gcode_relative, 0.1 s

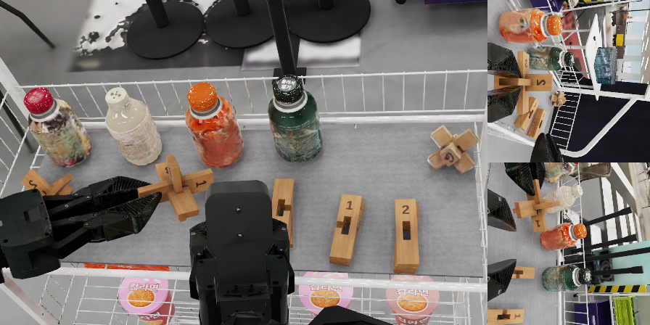R 487 -32 146, 81 26 -52, 19 -96 -18, 36. L 529 84 132, 52 -82 -25, -83 -55 10, 8. Camera 151 -202 733, 56 24 -79, 14 -97 -19

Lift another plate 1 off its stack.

T1 G91 G1 X5.9 Y-6.8 Z-3.1 A-0.5 B1.0 C-1.1 S35.5
T2 G91 G1 X3.2 Y6.0 Z-1.2 A-0.9 B2.7 C3.3 S0.0
